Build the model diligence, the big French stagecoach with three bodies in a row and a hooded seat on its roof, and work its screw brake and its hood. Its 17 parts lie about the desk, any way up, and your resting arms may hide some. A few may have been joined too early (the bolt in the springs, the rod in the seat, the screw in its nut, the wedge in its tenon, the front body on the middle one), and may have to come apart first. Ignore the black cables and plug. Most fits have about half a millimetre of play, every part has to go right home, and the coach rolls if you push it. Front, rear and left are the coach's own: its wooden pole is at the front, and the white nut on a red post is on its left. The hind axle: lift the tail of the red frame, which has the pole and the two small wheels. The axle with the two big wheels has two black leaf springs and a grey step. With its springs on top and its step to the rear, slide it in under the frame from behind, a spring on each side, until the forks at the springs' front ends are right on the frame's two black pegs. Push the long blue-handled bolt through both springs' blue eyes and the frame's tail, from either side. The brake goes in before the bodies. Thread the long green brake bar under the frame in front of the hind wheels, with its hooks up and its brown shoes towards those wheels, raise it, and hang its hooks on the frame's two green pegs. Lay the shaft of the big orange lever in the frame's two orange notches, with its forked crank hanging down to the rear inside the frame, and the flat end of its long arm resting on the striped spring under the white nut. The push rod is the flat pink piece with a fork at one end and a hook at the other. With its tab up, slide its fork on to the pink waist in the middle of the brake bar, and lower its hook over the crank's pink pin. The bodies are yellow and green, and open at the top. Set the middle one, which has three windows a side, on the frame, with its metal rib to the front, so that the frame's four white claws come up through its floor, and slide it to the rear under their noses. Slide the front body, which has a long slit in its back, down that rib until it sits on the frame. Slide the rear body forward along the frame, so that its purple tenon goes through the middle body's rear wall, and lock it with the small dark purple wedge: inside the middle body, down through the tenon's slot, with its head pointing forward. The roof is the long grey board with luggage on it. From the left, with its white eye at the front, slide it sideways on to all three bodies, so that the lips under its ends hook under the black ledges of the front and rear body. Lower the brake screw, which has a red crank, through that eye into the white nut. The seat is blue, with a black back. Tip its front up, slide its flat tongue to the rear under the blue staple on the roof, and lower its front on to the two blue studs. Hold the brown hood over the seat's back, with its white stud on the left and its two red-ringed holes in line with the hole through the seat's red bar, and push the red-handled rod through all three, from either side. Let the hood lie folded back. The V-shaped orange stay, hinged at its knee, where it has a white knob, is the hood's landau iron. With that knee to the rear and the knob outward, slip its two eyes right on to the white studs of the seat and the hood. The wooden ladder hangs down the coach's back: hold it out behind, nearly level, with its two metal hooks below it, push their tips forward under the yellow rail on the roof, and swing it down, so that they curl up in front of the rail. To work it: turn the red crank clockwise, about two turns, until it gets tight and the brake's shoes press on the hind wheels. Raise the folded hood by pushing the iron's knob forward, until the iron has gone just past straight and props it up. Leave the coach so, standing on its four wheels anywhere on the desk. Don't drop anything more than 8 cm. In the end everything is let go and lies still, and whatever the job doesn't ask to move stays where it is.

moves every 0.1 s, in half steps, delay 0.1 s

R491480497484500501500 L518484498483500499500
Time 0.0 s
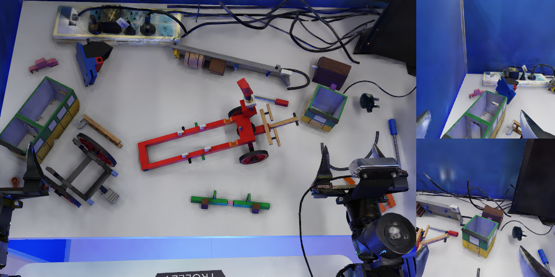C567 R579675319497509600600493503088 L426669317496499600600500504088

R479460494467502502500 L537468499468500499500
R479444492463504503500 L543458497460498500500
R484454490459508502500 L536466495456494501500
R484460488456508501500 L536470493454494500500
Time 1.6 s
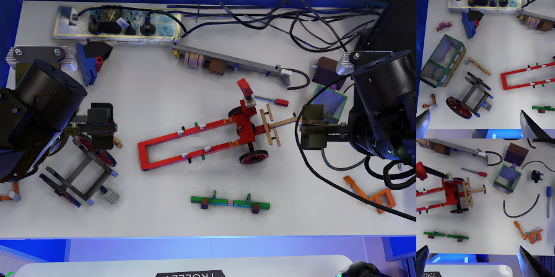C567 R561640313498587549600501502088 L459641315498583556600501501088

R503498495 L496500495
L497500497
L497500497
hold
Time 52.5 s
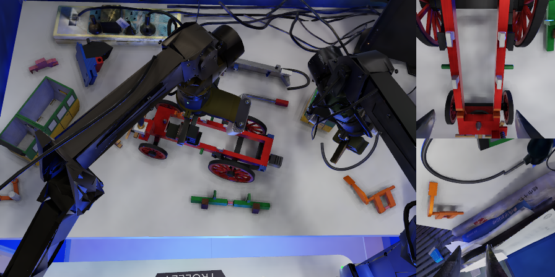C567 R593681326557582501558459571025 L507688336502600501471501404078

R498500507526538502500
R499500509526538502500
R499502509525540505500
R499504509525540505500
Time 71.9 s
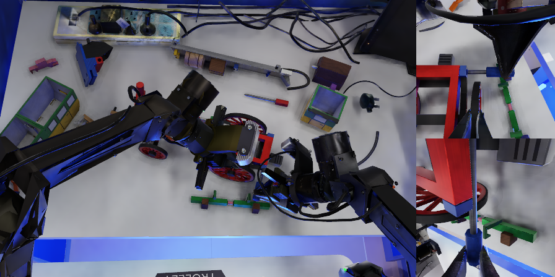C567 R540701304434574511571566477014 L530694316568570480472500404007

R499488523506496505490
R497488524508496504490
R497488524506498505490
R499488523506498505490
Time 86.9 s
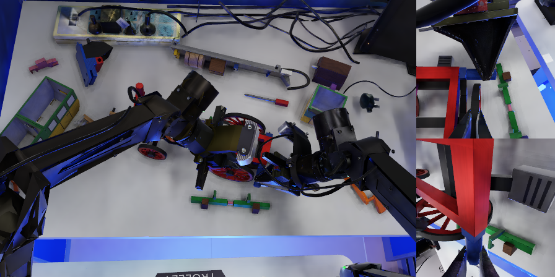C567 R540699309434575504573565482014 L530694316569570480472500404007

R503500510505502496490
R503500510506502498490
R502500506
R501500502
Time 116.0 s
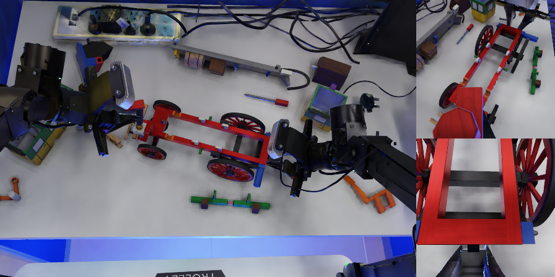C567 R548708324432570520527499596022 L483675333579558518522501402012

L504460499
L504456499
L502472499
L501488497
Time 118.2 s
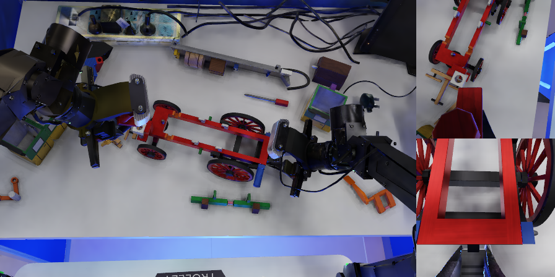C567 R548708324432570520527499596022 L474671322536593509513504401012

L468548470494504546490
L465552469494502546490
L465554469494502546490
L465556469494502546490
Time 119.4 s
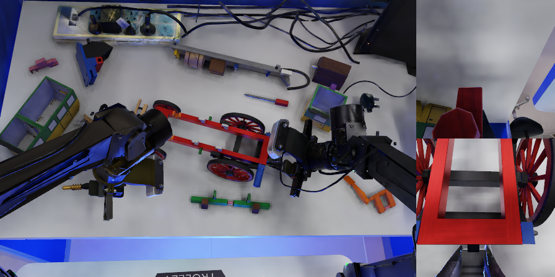C567 R548708324432570520527499596022 L462700306464593499503501400012

L483530493499502517490
L484524495500502515490
L486520496500502513490
L486518496500502513490
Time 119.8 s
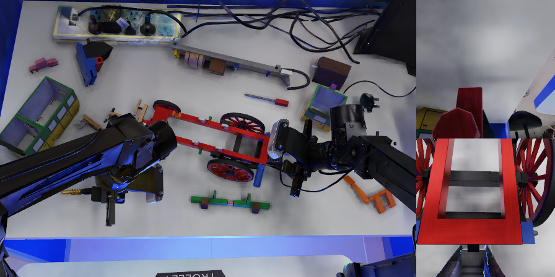C567 R548708324432570520527499596022 L460705305458591499503500400012

L486516496500502513490
L486514494500502513490
L486514494499502511490
L486510496501502510490
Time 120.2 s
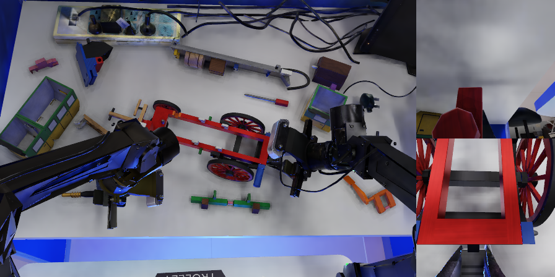C567 R548708324432570520527499596022 L460708304455589498502499400012

L487506498500502508490
L489502499500502508490
L487500498500500508490
L487500498500500506490
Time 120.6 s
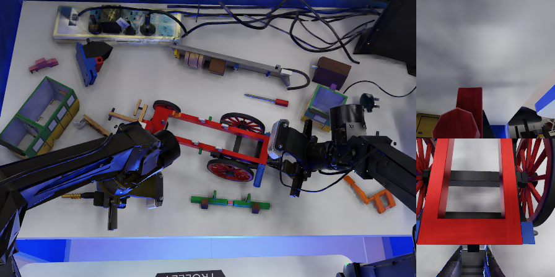C567 R548708324432570520527499596022 L460709304454589499502500400012

L489498497500502506490
L491498499
L493498498
L495500497
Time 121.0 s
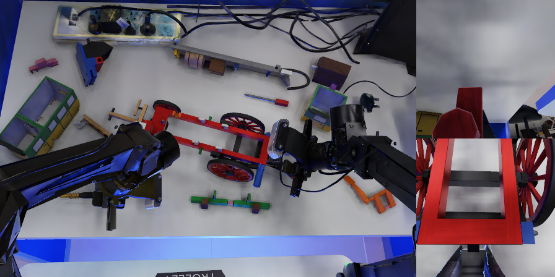C567 R548708324432570520527499596022 L459709304453588499502500400012

hold
hold
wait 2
L500512500
L500522500
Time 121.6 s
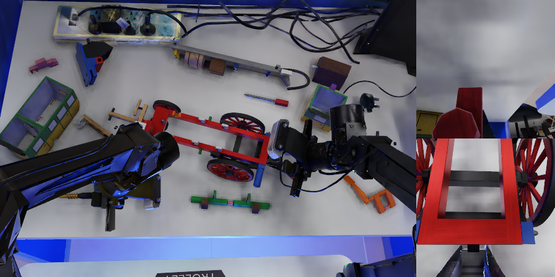C567 R548708324432570520527499596022 L458709304452588499502500400012

L503524503
L504516505
L504514505
L503514503
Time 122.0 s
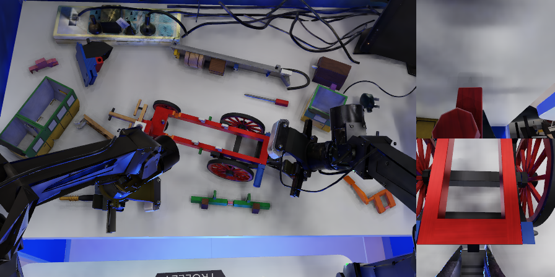C567 R548708324432570520527499596022 L458713304451587499502500400012

L503516503
L503514503
L501512504
L501512504
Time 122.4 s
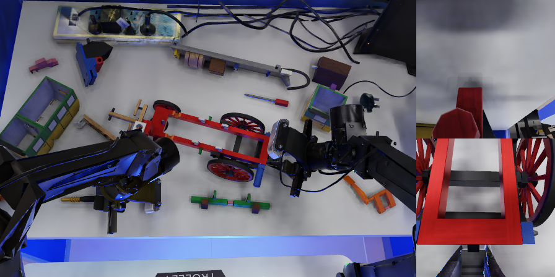C567 R548708324432570520527499596022 L458715304452587499502500400012

L501510504
L503506503
L503502503
hold
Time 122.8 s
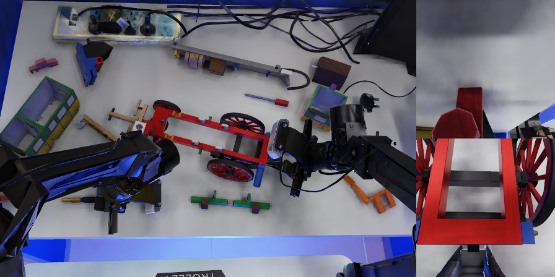C567 R548708324432570520527499596022 L458716304452588499502500400012

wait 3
L501502502502500499517
L501502502500500500517
L500500500500500500513
L500500500
hold
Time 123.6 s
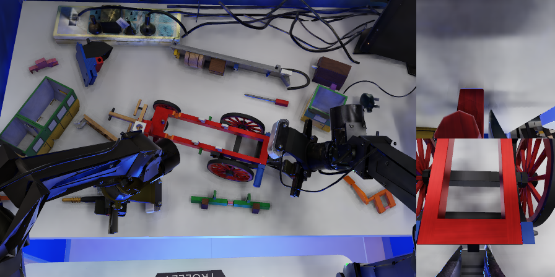C567 R548708324432570520527499596022 L458716304452588499502500400028

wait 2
L510480497
L518460497
L526448496
L527444494
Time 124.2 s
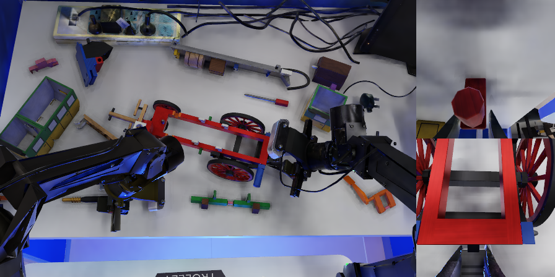C567 R548708324432570520527499596022 L462711305451587500501501400028

L517466493
L504486492
L498496494
L501498496
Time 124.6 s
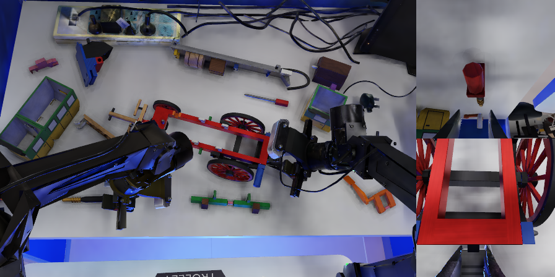C567 R548708324432570520527499596022 L463706304451587500501500400028

hold
hold
hold
hold
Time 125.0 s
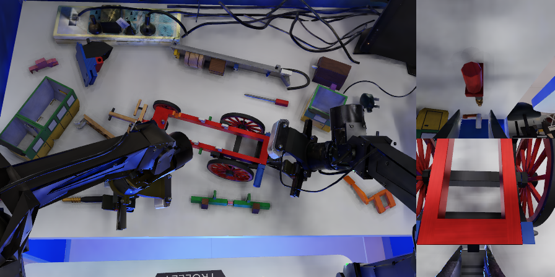C567 R548708324432570520527499596022 L464706304452587499502500400028

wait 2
L521494493498502486507
L543490489497502471507
L556490491498504461500
L557496495499506458500
L558500498499506458500
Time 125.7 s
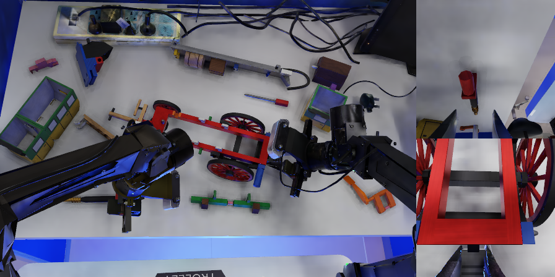C567 R548708324432570520527499596022 L472704302470596499501499400034

L559500500499506458500
L561500502499506458500
L562500504499506458500
L563502507499506458500
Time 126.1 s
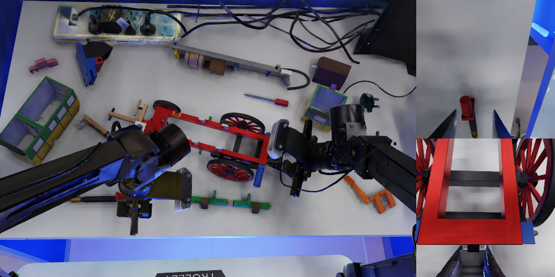C567 R548708324432570520527499596022 L481704301495600498497498400034

L563502507501506456500
L564502509501504456500
L564500511501504456500
L563500514501506458500
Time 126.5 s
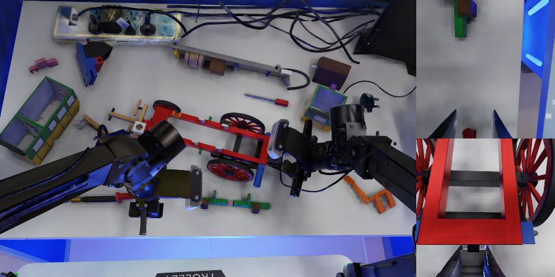C567 R548708324432570520527499596022 L491705301520598497495497400034

L557500514503506461500
L546498513502504468500
L538498513502504474500
L533498513502504479500
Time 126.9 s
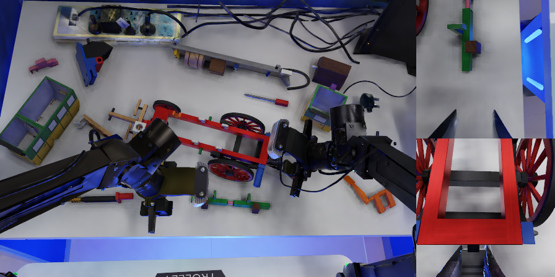C567 R548708324432570520527499596022 L498705302537593496493498400034

L529500512502502480500
L526502511501502483500
L526502511502502485500
L526502511502502485500
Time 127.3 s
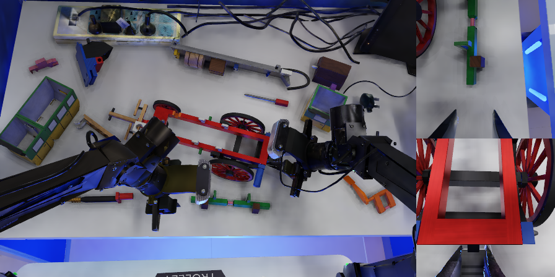C567 R548708324432570520527499596022 L502706303544590496492499400034

L524502509502502485500
L518500509503502489500
L513498508502502493500
L511498507502502493500
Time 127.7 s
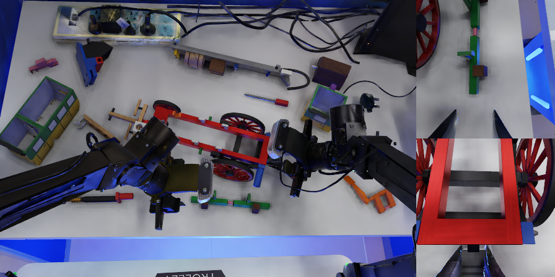C567 R548708324432570520527499596022 L503706303548588496492499400034

L510498505500502494500
L510496505
L508498506
L508498506
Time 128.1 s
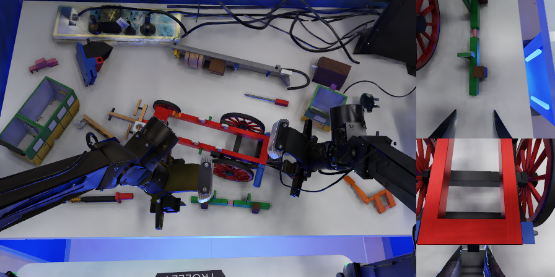C567 R548708324432570520527499596022 L504707303549587495492499400034

L506498505
L503498503
hold
hold
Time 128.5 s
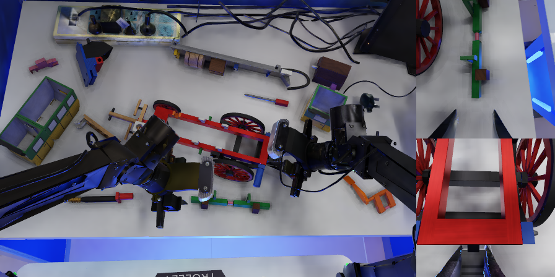C567 R548708324432570520527499596022 L505706304550586495491500400034

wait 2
L508512500
L516526497
L518530498
L514528498
L510522499
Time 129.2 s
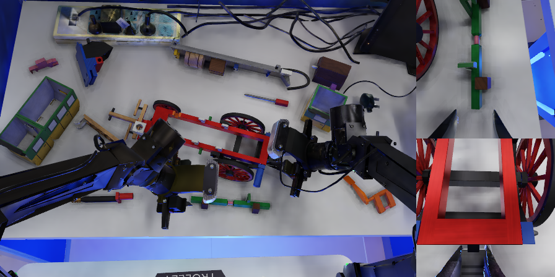C567 R548708324432570520527499596022 L508711304551586495490500400034

L504516499
L504514499
L504514501
L504518499
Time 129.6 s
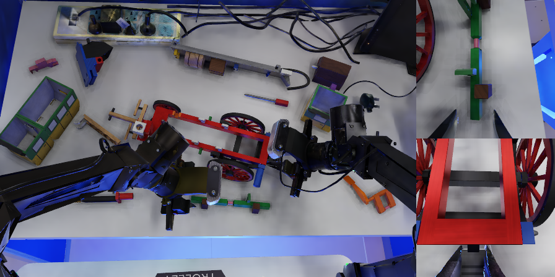C567 R548708324432570520527499596022 L509713304551586495490500401034

L504518501
L504516501
L500512500
L498506501
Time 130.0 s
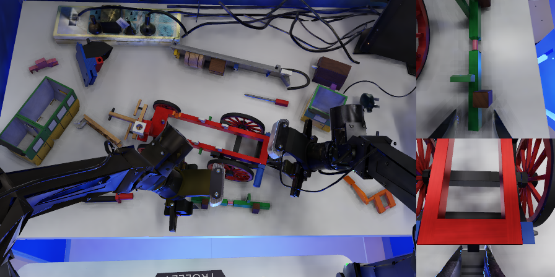C567 R548708324432570520527499596022 L511715304551586495490500401034

L496504501
L496504499
L496506499
L496506499
hold
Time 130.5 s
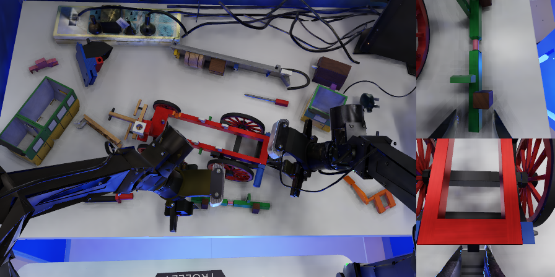C567 R548708324432570520527499596022 L510716304551586495491500400034

hold
hold
L500500500501498502466
L500500500500498500466
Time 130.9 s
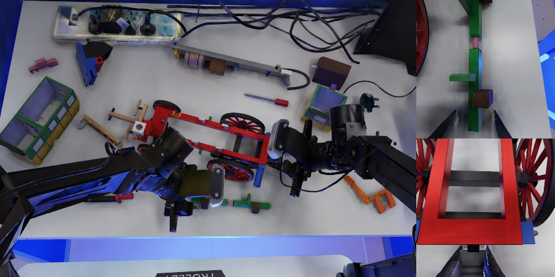C567 R548708324432570520527499596022 L510716304550587496491500400020

L500500500500500500480
L500498500500500500489
L500500500500500500489
L500500500500500500489
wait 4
L500470500
L500442500
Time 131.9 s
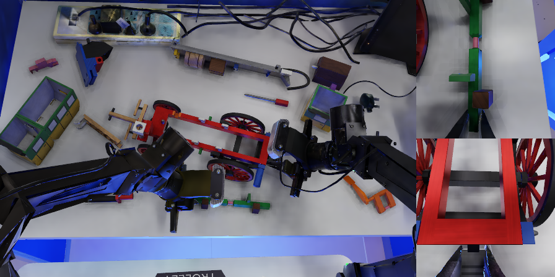C567 R548708324432570520527499596022 L510716304549587495492499400012

L499420475500494500490
L495418449500490500490
L488426428496480501490
L482434428495470504490
